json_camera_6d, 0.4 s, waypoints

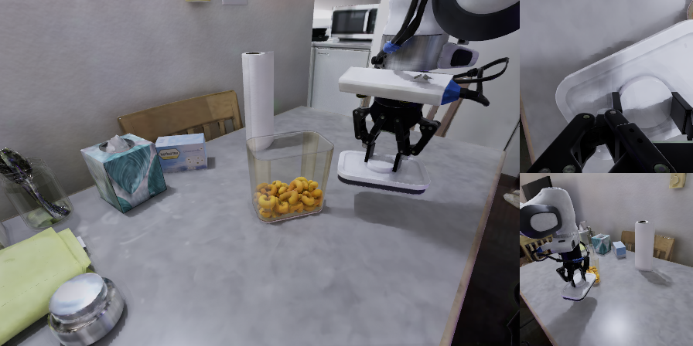R 236 -24 485, 4 84 53, -71 -35 61, 50. Camera 357, -3 -85 -52
{"arm": {"position": [0.236, -0.024, 0.485], "rotation": [-0.701, 0.402, -0.589, -0.713, -0.353, 0.606], "gripper": 0.050}}

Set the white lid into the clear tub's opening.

{"arm": {"position": [0.232, -0.115, 0.421], "rotation": [-0.616, 0.425, -0.663, -0.787, -0.302, 0.538], "gripper": 0.010}}
